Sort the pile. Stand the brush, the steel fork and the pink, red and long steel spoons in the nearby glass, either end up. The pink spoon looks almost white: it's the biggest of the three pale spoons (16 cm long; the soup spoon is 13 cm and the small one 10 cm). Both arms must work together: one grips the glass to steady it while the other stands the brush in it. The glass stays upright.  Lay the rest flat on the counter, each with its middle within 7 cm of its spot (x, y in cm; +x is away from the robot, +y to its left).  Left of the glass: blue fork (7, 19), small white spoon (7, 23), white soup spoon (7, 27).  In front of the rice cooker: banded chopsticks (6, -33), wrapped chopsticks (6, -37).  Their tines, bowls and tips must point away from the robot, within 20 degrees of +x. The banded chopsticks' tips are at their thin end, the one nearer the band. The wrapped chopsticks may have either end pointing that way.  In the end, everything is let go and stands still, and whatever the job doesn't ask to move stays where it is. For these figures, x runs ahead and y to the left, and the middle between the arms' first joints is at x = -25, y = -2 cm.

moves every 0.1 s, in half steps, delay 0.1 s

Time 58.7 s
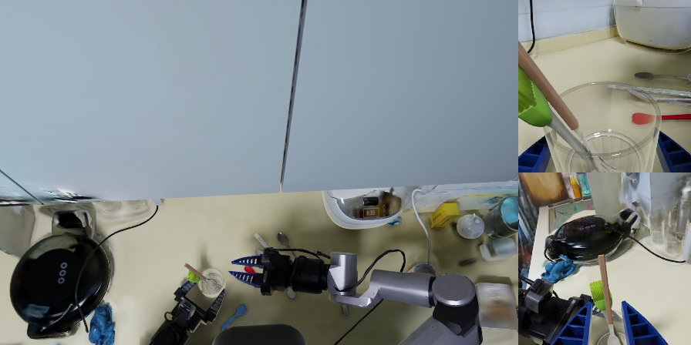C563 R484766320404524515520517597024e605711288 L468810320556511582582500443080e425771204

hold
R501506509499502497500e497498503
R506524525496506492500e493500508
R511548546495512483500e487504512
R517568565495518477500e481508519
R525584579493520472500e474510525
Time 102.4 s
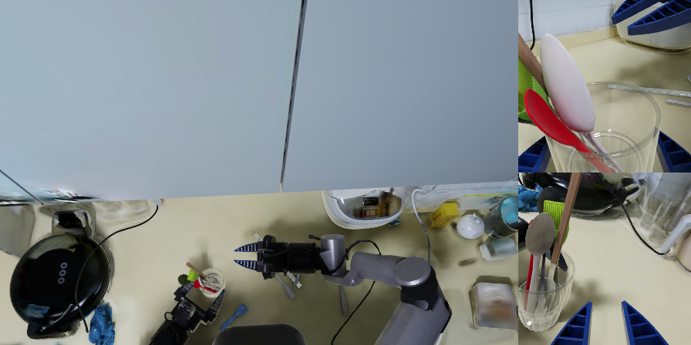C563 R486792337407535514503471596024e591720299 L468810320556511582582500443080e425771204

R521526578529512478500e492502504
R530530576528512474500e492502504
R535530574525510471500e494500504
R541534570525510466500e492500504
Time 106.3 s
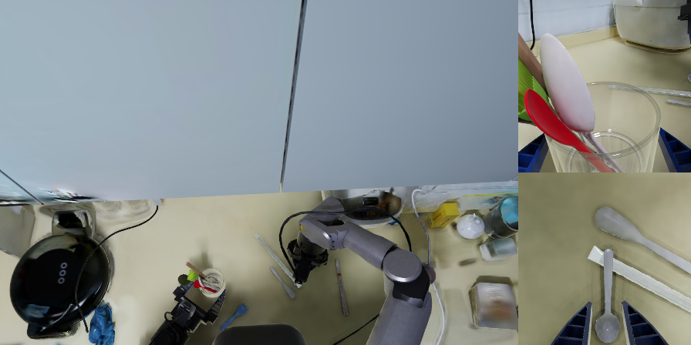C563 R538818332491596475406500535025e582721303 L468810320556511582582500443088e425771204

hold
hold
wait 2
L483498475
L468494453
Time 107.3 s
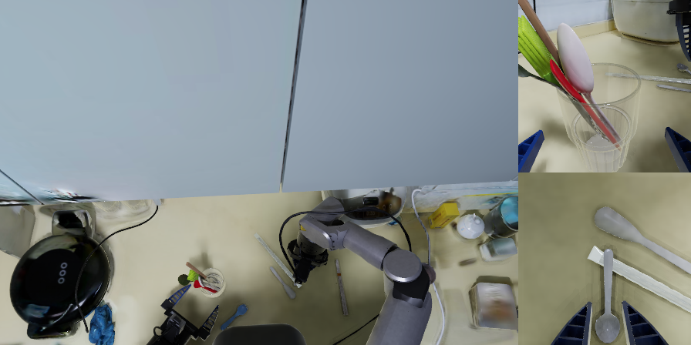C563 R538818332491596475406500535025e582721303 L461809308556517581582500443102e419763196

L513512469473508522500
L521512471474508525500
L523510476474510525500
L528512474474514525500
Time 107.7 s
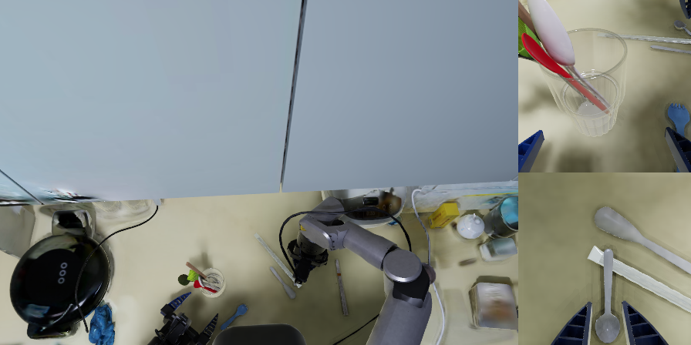C563 R538818332491596475406500535025e582721303 L462812303553541574581502441102e396750204

L521520471469512527500e421440669
L521518476470510525500
L529512483474510520500
L530512487476510521500
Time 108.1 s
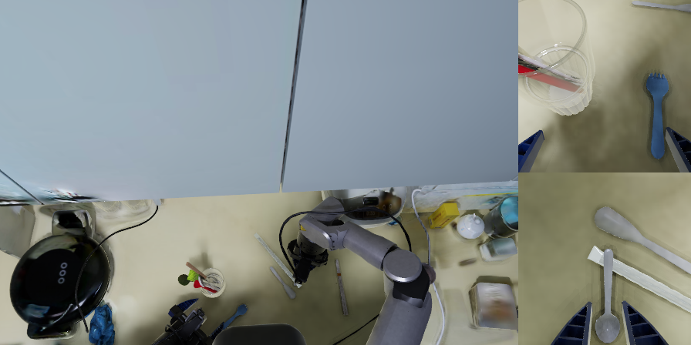C563 R538818332491596475406500535025e582721303 L466817298548565559576503435102e380740235

L532514488475508523500
L538514488474508520500
L537512492477508517500
L531508496481506517500
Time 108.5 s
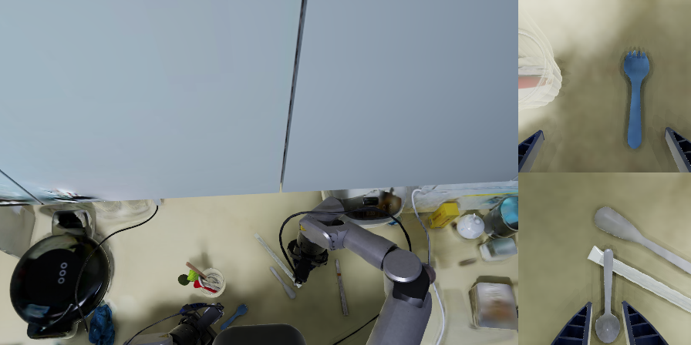C563 R538818332491596475406500535025e582721303 L472821294538583542572502431102e384744252

L525508496486504514500
L517504500494504506500
L511506498494502506500
L510508497491502507500
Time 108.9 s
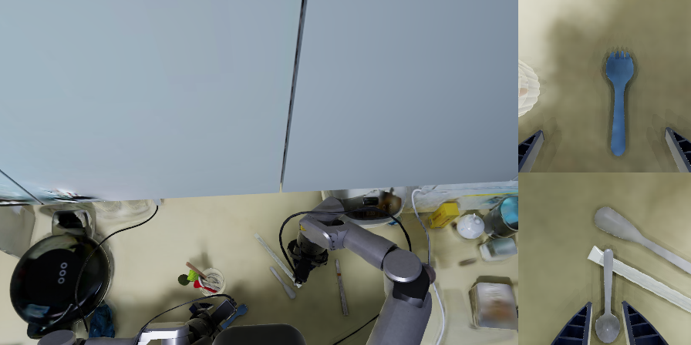C563 R538818332491596475406500535025e582721303 L476822293532589533570501429102e391749262

L514506496492504506500
L509506499493502508500
L511506498493502508500
L513504498492502506500
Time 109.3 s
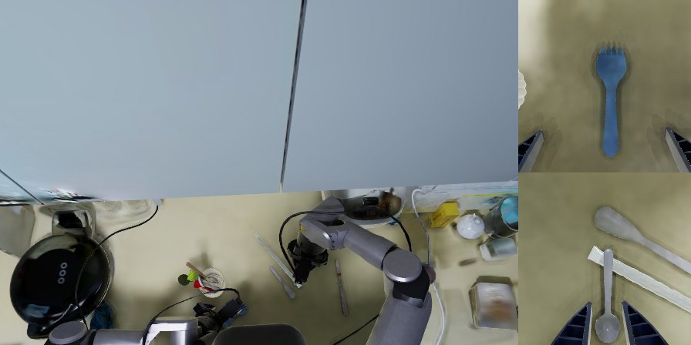C563 R538818332491596475406500535025e582721303 L478824292527593526569500428102e395751267

L508502501494502504500
L502500505
hold
hold
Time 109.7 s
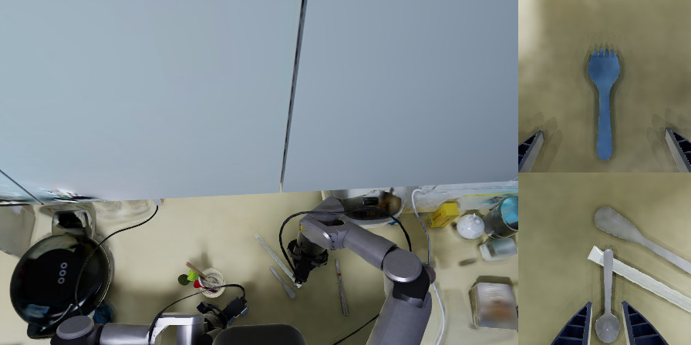C563 R538818332491596475406500535025e582721303 L479825292525594523568500427102e398752270

hold
L502504501500500500460
L502510501500500500460
L503512499500502500460
L499514496500502500460
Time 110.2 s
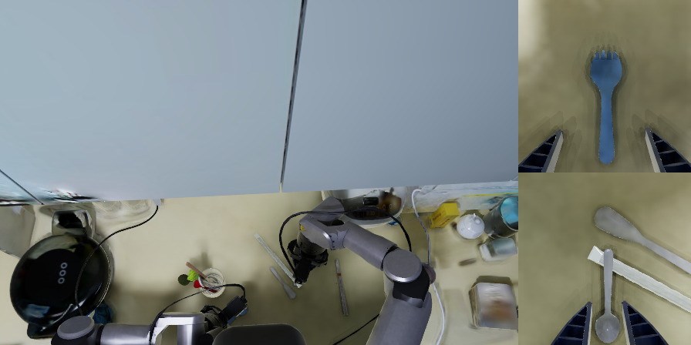C563 R538818332491596475406500535025e582721303 L479826292525594523568500427062e398752269

L501514498500502500471
L499516497500502500487
L501514498
L499512496
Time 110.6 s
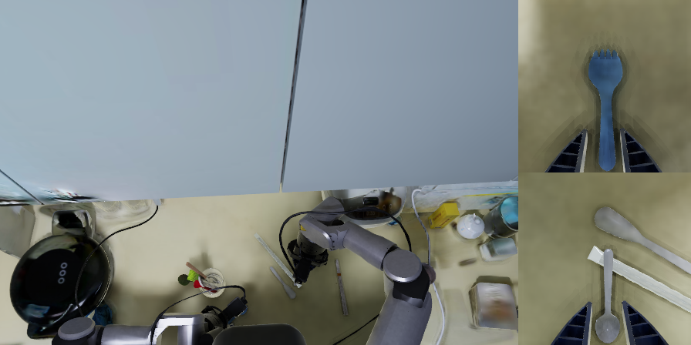C563 R538818332491596475406500535025e582721303 L479828293525594524568500426027e398753269

L501506496
L500500500
hold
hold
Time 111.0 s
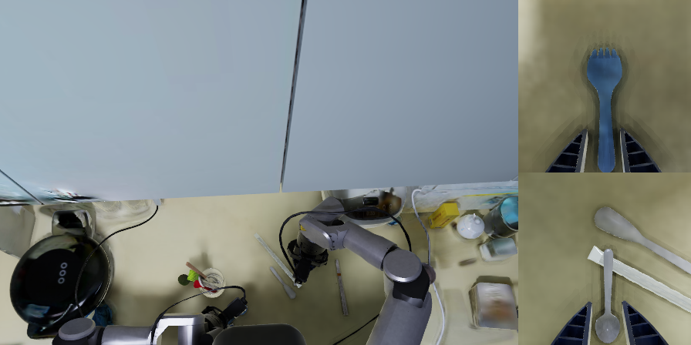C563 R538818332491596475406500535025e582721303 L479829292525594523567500426027e398753269

hold
hold
L499500502500500500474
L500500500500500500474
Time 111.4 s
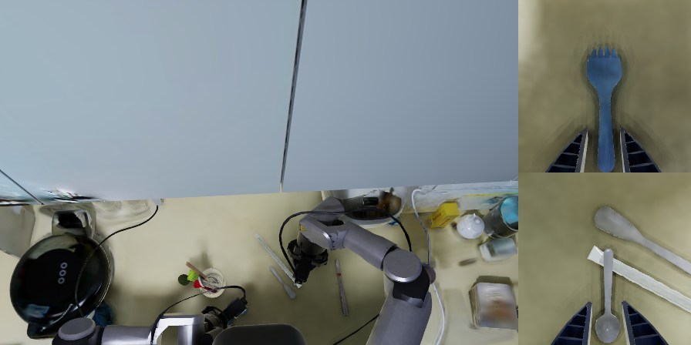C563 R538818332491596475406500535025e582721303 L479829292525594523567500426027e398753269

L500500500502500501488
L500500500500500500490
L501500496498500499490
L501500498500500500490
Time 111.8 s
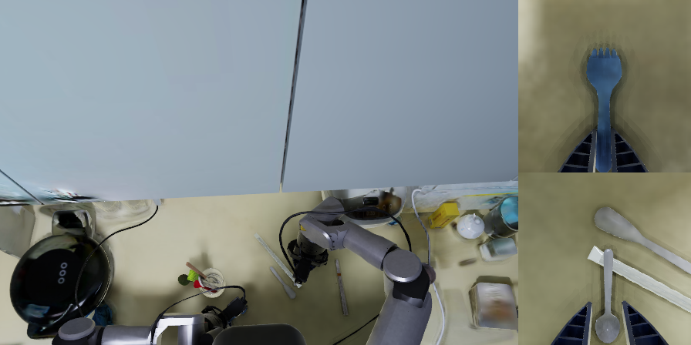C563 R538818332491596475406500535025e582721303 L479829293525594523567500426011e398752269

L500468500
L501436498
L505452504
L503486503
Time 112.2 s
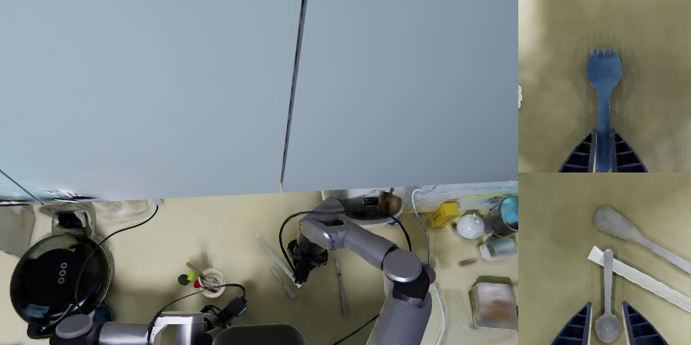C563 R538818332491596475406500535025e582721303 L479822292525594523567500426011e397751270

hold
hold
L472500490501490498490
L445502481503482497490
L433504472503480499490
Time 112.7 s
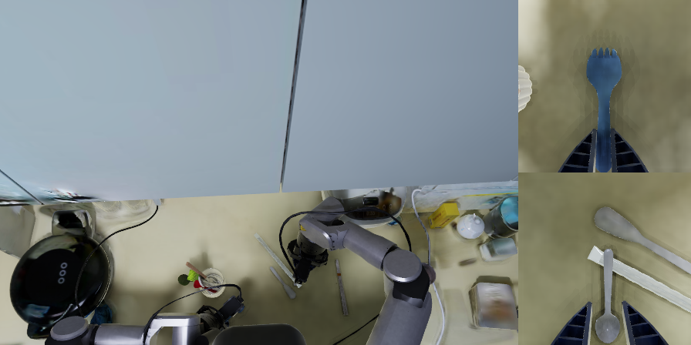C563 R538818332491596475406500535025e582721303 L475821292525593526571501429011e394749268

L435502469501480498490
L435502469501482498490
L434504470501480498490
L434504470501480498490
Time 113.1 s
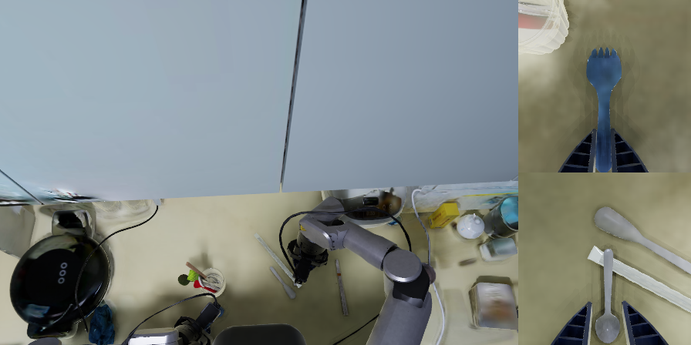C563 R538818332491596475406500535025e582721303 L462821287522592532580501441011e384742255

L433502472503480499490
L435502473503480499490
L433504472501480496490
L460502482501490498490
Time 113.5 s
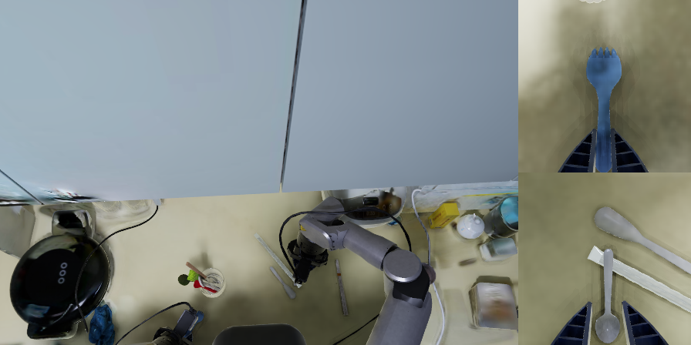C563 R538818332491596475406500535025e582721303 L448822282519591537588500453011e377732245

L489502490
hold
hold
hold
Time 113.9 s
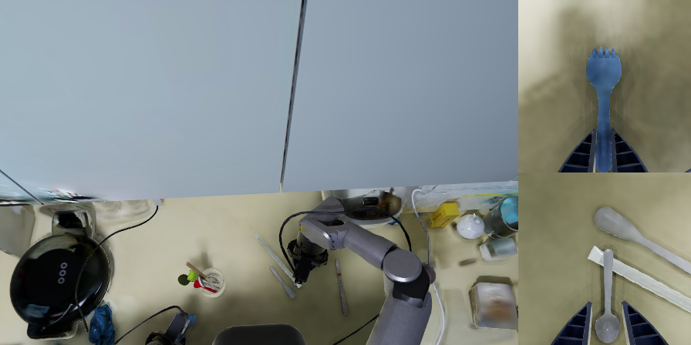C563 R538818332491596475406500535025e582721303 L445822281518591537590500456011e376728242

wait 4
L483500519500486500490
L467498539500472500490
L460498554501468503490
L462498554501468503490
L469498557498470499490
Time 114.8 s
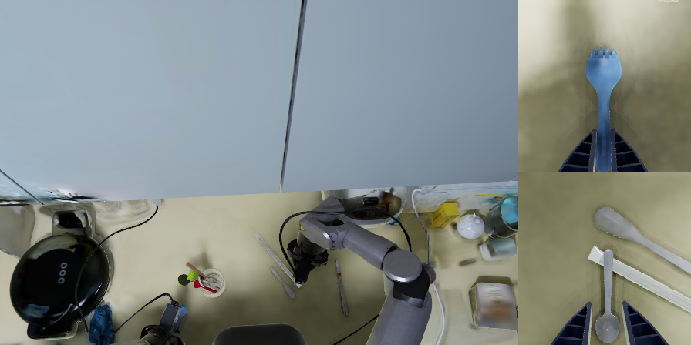C563 R538818332491596475406500535025e582721303 L439822288511591539596500474011e376728243

L473498558496472501490
L483496541497484501490
L492498535498488499490
L487504536496484501490
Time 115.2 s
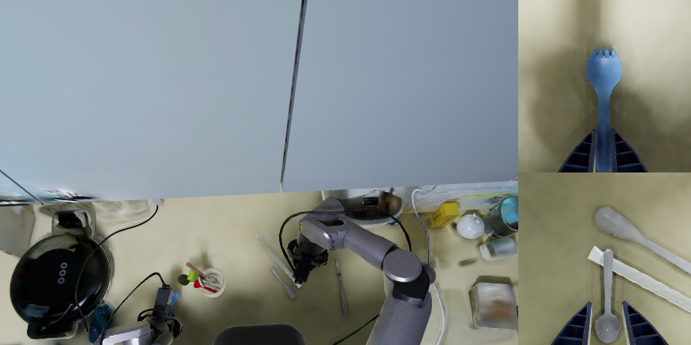C563 R538818332491596475406500535025e582721303 L434822297504593537599500490011e377730248

L488502540496484501490
L493500525497490501490
L495508515
L499516508498496499490
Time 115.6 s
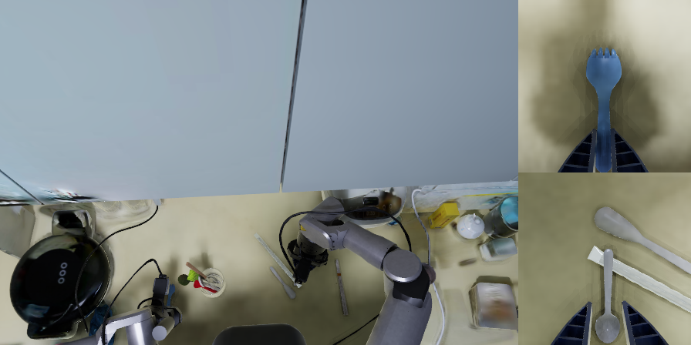C563 R538818332491596475406500535025e582721303 L432823302500594535600500498011e378732251

L498518506
L499516504
L499514502
L499514502
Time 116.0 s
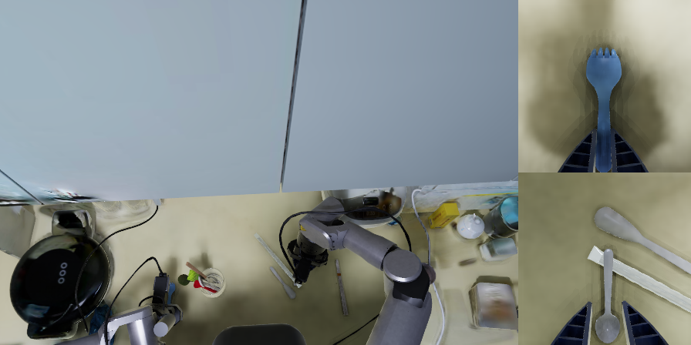C563 R538818332491596475406500535025e582721303 L432826303500594535600500500011e379734252

L499514502498498499490
L497512501
L500506500
hold
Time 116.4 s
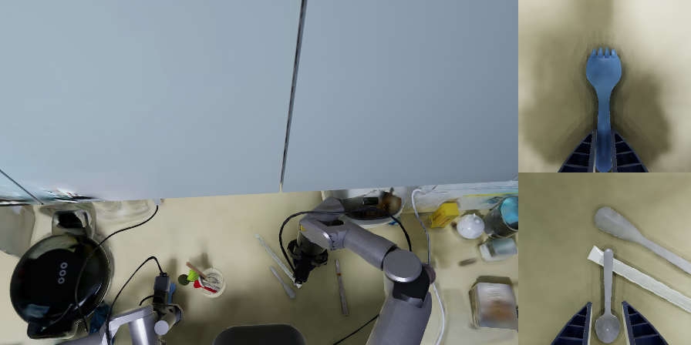C563 R538818332491596475406500535025e582721303 L432828304500594534600500501011e380735252

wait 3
L500502500500498500516
L500500500500498500516
L500500500500500500512
hold
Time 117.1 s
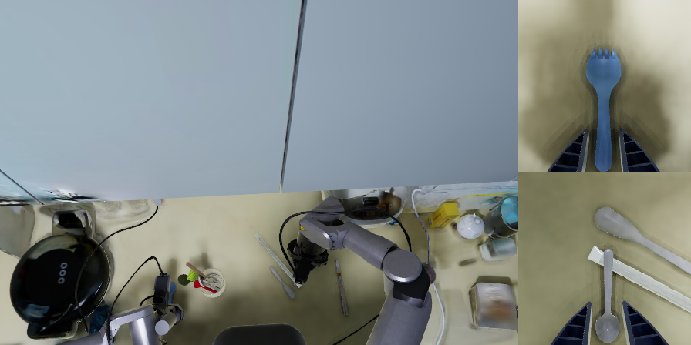C563 R538818332491596475406500535025e582721303 L432829304500594534600500501025e380735252

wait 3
L499454485
L499408468
L500432483
L499480497
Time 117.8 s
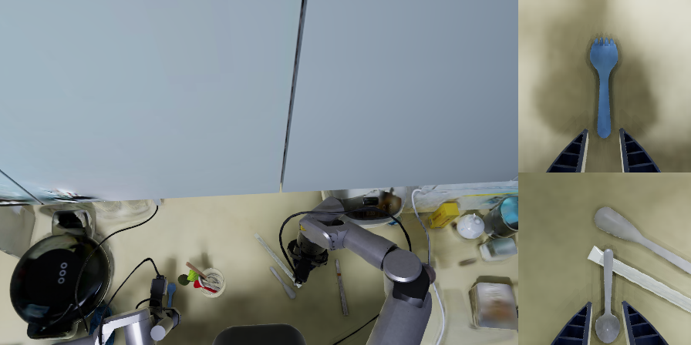C563 R538818332491596475406500535025e582721303 L432819300500594533600499501026e378729251

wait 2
R500504500
R500506500
R500508500
R503510499
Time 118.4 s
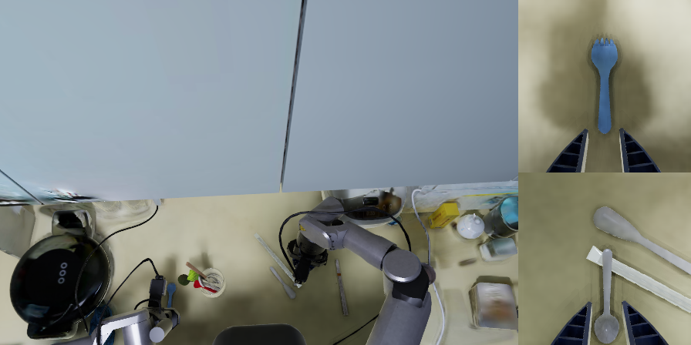C563 R537819332491596475406500535025e582721303 L432817299500594534600500501026e377727251

R503510499
R503510499
R501510498e495494502
R501512498e494492504
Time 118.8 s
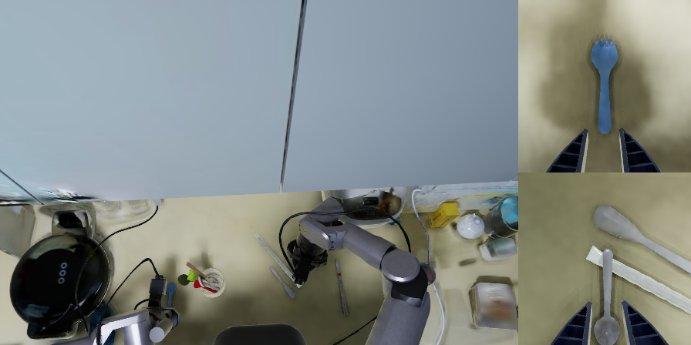C563 R537820332490596475406500535025e582721304 L432817300500594534600500501026e377727251

R501508503
R501508503
R500508500500502500500
R501508498
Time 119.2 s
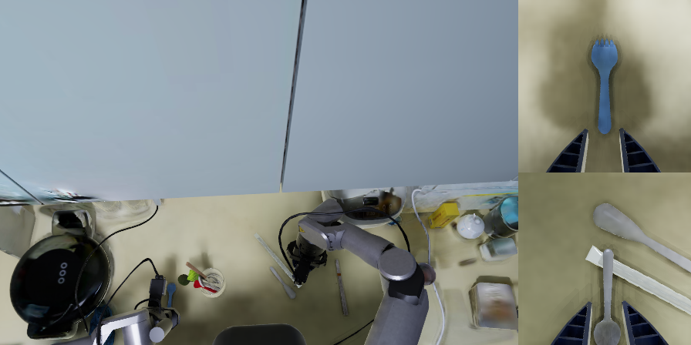C563 R537822332491596475406500535025e581721304 L432817300500594534600500501026e377727251

R501510498
R501510498
R501510498
R503510499
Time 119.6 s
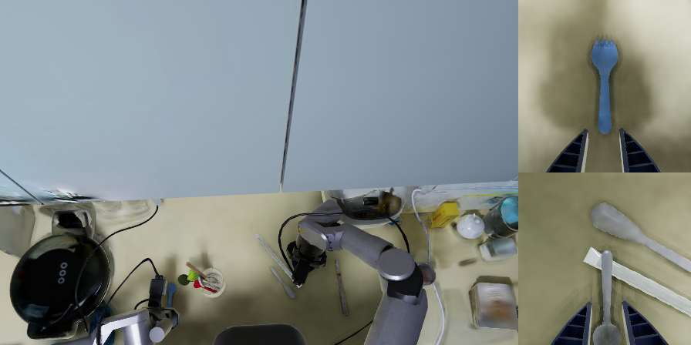C563 R537823332490596475407500536025e580722304 L432817300500594534600500501026e377727251

R502510501
R502510501
R501510498501502498500
R501510498
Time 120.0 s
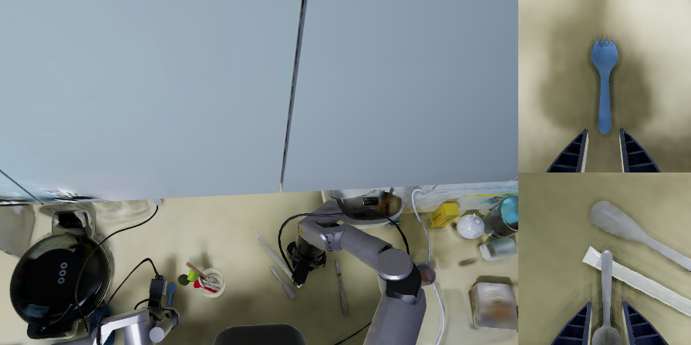C563 R537825332491597476407500536025e580723304 L432817300500594534600500501026e377727251

R501510498
R501510498
R503510499
R501510498
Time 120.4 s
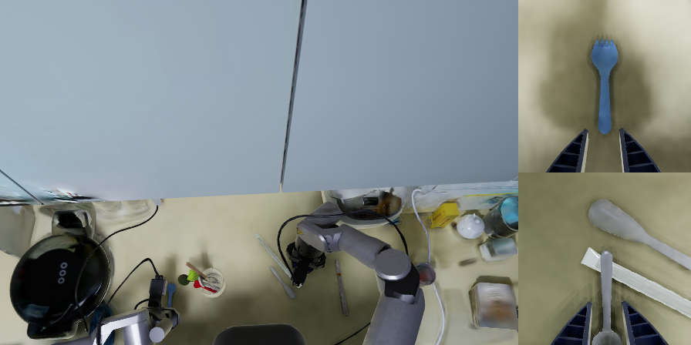C563 R537826332491597476407500537025e579723304 L432817300500594534600500501026e377727251

R503510499
R501510498
R502510501500502500500
R502510501
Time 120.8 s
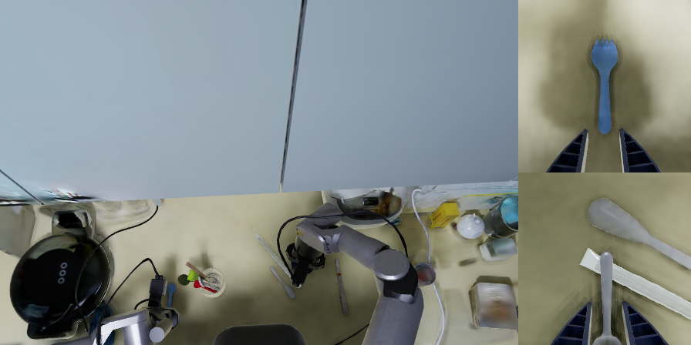C563 R537828332491597476407500537025e579724304 L432817300500594534600500501026e377727251

R503506499
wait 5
R500500500
hold
hold
R500498500
R500496500
R500494500
R502494501
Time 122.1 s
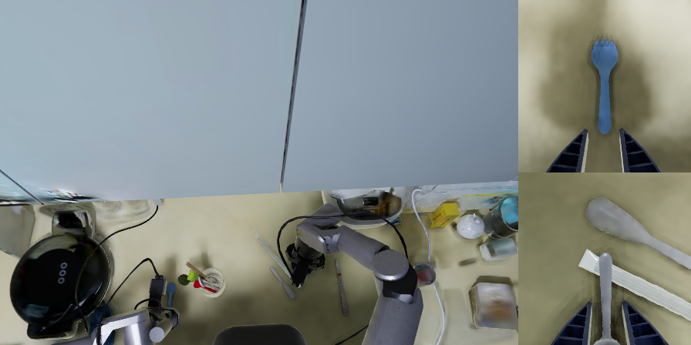C563 R537829332491597476407500537025e579725304 L432817300500594534600500501026e377727251

R501496503
hold
hold
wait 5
R500500500500500500476
